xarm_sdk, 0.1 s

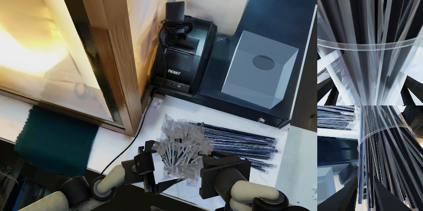R 380 0 177, 52 52 -68, -51 83 24, 21. L 372 51 51, 47 -88 -8, -88 -47 0, 75. Camera 204 54 984, 30 9 -95, 29 -96 0
right.set_servo_cartesian([380.0, -0.1, 177.0, 160.7, 44.1, -162.2])
right.set_gripper_position(199)
left.set_servo_cartesian([371.7, 50.6, 51.4, -177.2, -85.3, -64.5])
left.set_gripper_position(709)

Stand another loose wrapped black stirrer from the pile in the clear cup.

right.set_servo_cartesian([379.3, -7.4, 202.3, 161.0, 43.9, -161.9])
right.set_gripper_position(214)
left.set_servo_cartesian([371.7, 50.6, 51.4, -177.4, -85.3, -64.4])
left.set_gripper_position(850)
